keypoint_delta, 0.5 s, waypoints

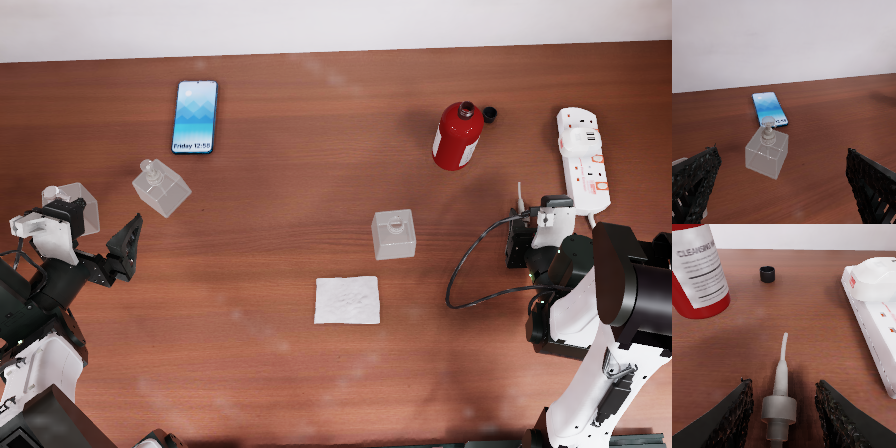R 312 871 384, -3 38 93, 100 0 4, 41. L -328 720 320, 33 23 92, 95 -6 -32, 85. Camera 899, -1 92 39, 100 1 0

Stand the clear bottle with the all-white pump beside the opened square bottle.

R504409482491493502500493505 L446529485435508544414501479
